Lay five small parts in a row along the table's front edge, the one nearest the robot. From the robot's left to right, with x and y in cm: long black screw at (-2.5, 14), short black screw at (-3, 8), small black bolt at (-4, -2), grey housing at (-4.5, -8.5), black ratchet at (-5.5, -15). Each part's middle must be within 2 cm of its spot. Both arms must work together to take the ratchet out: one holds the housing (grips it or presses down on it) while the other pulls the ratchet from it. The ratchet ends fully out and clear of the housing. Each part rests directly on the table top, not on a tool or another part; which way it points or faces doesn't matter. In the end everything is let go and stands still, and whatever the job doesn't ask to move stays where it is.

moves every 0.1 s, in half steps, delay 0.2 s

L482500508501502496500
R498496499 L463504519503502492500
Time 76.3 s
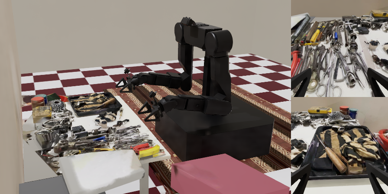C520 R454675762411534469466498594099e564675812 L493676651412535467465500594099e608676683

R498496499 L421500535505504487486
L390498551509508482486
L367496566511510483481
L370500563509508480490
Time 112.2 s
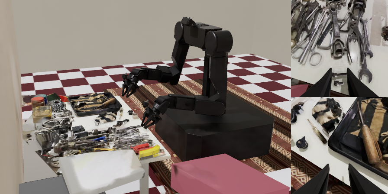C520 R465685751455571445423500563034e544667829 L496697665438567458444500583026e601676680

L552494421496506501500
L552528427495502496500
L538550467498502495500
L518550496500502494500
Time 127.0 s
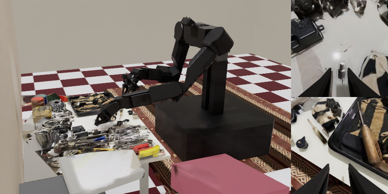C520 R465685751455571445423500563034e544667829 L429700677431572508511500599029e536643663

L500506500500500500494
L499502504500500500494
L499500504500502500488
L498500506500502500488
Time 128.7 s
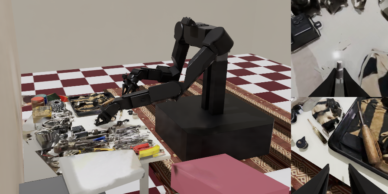C520 R465685751455571445423500563034e544667829 L429699679433574508511500599013e537644663

L564436494500492506500
L611472511502496505500
L633496525501498503500
L640498530501498504500
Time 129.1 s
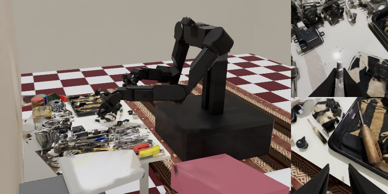C520 R465685751455571445423500563034e544667829 L438686681432573505508500600013e547650660

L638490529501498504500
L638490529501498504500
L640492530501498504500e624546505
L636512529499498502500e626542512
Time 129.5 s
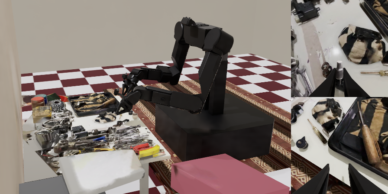C520 R465685751455571445423500563034e544667829 L464686687431572503504500600013e569662658

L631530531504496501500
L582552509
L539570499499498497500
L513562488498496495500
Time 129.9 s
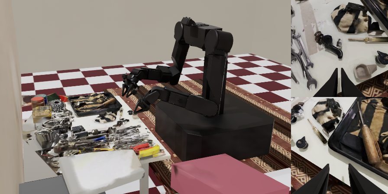C520 R465685751455571445423500563034e544667829 L486691694430571502502498600006e587669661

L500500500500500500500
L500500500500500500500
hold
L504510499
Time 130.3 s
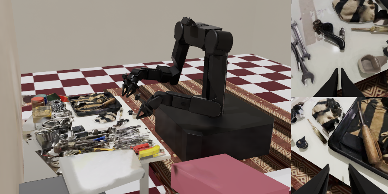C520 R465685751455571445423500563034e544667829 L486696692430571501500499600006e590670662

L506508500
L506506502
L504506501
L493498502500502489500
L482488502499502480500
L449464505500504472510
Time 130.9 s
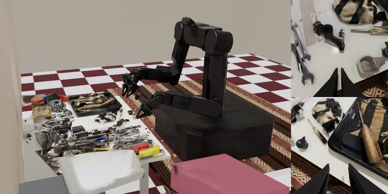C520 R465685751455571445423500563034e544667829 L487697692433574500500500600006e587669662

L428450510500506464510
L416458508497506461514
L417476506497504456509
L426504505498504454512
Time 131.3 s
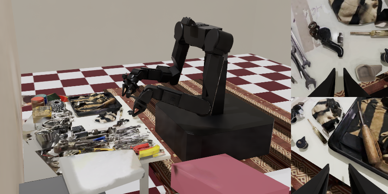C520 R465685751455571445423500563034e544667829 L476690693454589501503500600017e569664662

L428516504497504456508
L458526498498502465506e416442503
L484530496498500476500e448456496
L502530488494500487500
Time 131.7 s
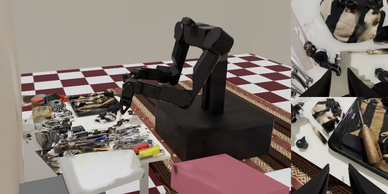C520 R465685751455571445423500563034e544667829 L463691696481598503507498600028e548655664

L504528489496498492500
L503518491
L502510494e493484485
L501504498e493484485
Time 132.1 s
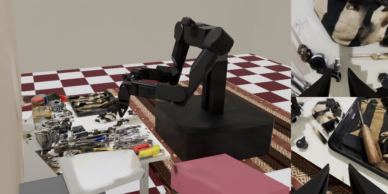C520 R465685751455571445423500563034e544667829 L464695694487599501507500600029e543650664

L498498487
L499498474
L499498474
L500498483
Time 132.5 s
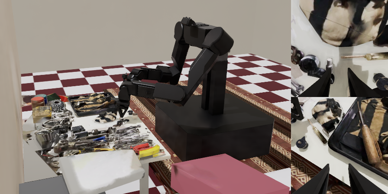C520 R465685751455571445423500563034e544667829 L464696698487599502509500600029e542649664

L498498493
hold
hold
hold
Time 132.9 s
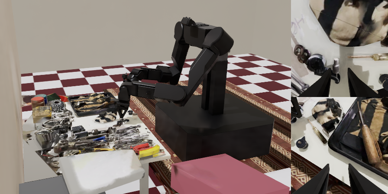C520 R465685751455571445423500563034e544667829 L464696695487599500508501600029e542649663

L498502495502500501496
L497506490
L498508489
L500510489e493484485
L501508496e491482484
L500506487494502500500
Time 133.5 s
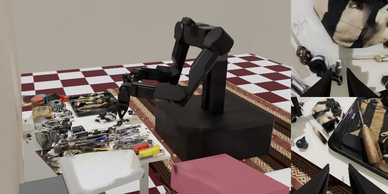C520 R465685751455571445423500563034e544667829 L463697695486599504506497600026e542648662

L503508499
L506510502
L506508502
L506508502
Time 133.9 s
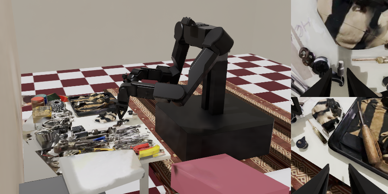C520 R465685751455571445423500563034e544667829 L463697693486599502507499600026e541646660

L506508502
L504506501
L504504501
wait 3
L501502504
L501506509
L501508509
L501512509e491490497
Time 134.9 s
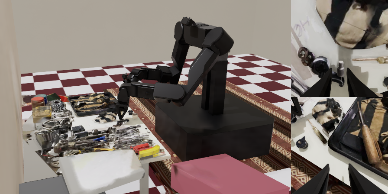C520 R465685751455571445423500563034e544667829 L463697693486599501507500600026e541646660

L502514507e489486494
L503514497
L492502486
L491500490
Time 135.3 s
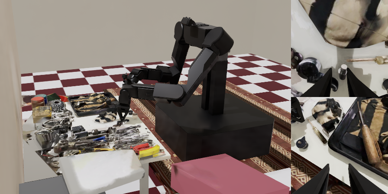C520 R465685751455571445423500563034e544667829 L465702696487599502508499600026e541646660

L494498493
L495498496e488482491
L494498498500498500495e488482491
L496496494496502501495
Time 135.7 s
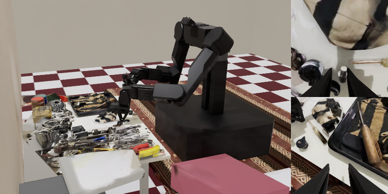C520 R465685751455571445423500563034e544667829 L464702695487599503506497600026e540645660

L496498499499500502491
L496496499499500502491
L496496499500500500491
L496496499500500500493
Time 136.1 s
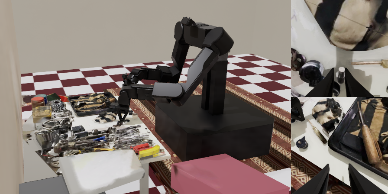C520 R465685751455571445423500563034e544667829 L464702695487599502507499600015e540644659

L496496499500500500495
L496496499499500502495
L496496499499500502505
hold
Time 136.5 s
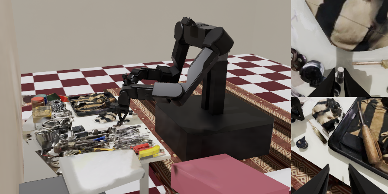C520 R465685751455571445423500563034e544667829 L464702694487599502507499600014e539644659

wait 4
L499494502
L499486502
L497464503
L495446502502498501500
